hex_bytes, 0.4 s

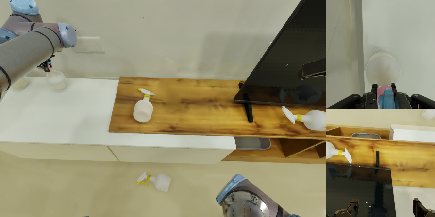R 409 328 313, 1 87 49, -100 3 -3, 88. L -543 610 602, -29 96 2, -1 2 -100, 25. Camera 1187, 2 85 53, 100 -2 0

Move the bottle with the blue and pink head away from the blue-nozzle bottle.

800800800800800800000800805801800800800602
